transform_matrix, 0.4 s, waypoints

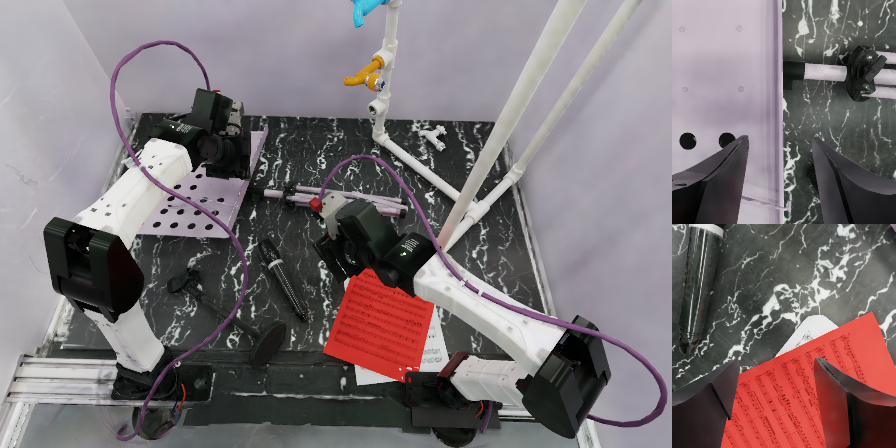R 238 -58 151, 47 47 -75, 72 -69 1, 56. L 435 182 166, 54 -10 -83, -8 -99 7, 47. Camera -89 -39 878, 49 -1 -87, 2 -100 3
right matrix: 0.515 0.720 0.465 0.238 0.542 -0.694 0.474 -0.058 0.664 0.008 -0.748 0.151; gripper: 0.056
left matrix: 0.836 -0.078 0.543 0.435 -0.025 -0.994 -0.105 0.182 0.548 0.074 -0.833 0.166; gripper: 0.047

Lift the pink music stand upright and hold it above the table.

left matrix: 0.851 -0.084 0.519 0.441 -0.048 -0.995 -0.083 0.181 0.524 0.045 -0.851 0.161; gripper: 0.045
